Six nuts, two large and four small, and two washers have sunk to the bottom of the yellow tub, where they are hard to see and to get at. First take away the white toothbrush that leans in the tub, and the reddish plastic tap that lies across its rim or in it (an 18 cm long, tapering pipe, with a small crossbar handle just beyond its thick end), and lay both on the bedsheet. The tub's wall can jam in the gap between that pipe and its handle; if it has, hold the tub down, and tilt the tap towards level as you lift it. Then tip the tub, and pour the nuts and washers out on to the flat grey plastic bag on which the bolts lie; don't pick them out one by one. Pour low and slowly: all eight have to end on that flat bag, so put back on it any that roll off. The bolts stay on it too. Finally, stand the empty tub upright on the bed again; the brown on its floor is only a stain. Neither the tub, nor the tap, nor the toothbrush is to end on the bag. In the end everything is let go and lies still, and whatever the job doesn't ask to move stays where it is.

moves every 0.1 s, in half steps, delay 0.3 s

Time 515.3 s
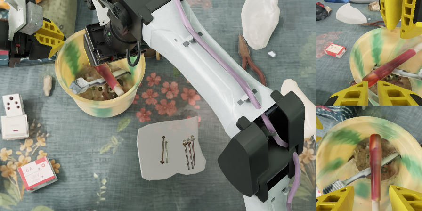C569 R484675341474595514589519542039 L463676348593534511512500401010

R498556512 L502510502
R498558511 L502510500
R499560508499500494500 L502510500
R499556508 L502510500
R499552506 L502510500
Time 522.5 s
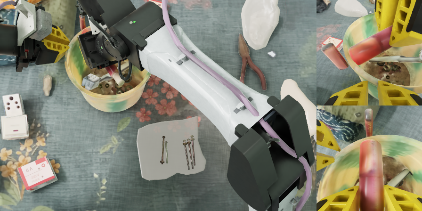C569 R479676347467588535588515546025 L464682349592538512513499401010

R517442493499502494490 L504482497501500494500
R544476485499508492490 L502482498
R575514474498516488490 L502482500
R592516467500520488490 L502484500
R599486474510524496490 L499476496500498502500
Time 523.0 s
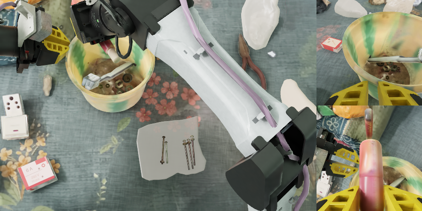C569 R478657348463584540587516547025 L464682348592536511513499401010

R593460485521526503490 L497468494497496507500
R593466487523528504490 L494460491494494511500
R591480487521528503490 L494458489489490520516
R593490489519528503490 L494462491484486527516
R591492489519528503490 L494464491483484531509
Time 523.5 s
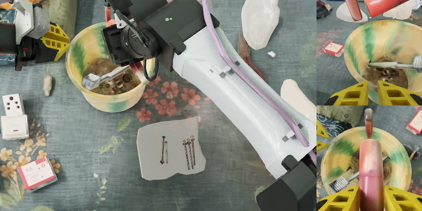C569 R496663340475588541592509538025 L465676347593535513514500401010

R591494487519528503490 L501484492481482533500
R589496484520528501490 L505504491479482536500
R586502482518528501490 L505520493477480536500
R584512481518528501490 L503526495478480538500
R582518481518526501490 L502528498478478538500
